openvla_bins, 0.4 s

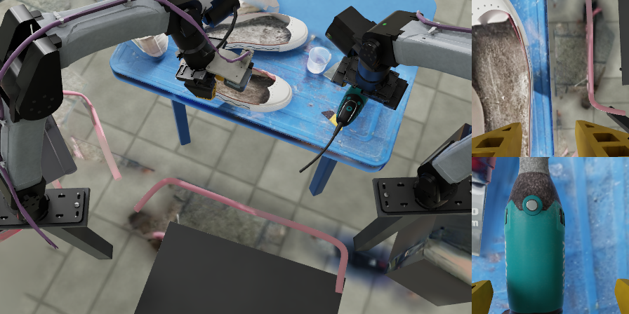R 277 -142 964, 19 16 97, 86 44 -24, 85. L -41 -145 924, 27 46 84, -41 85 -33, 34. Camera 903, 0 -37 -93

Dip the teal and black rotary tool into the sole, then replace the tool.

128 133 141 128 128 128 230 92 127 117 127 128 117 96
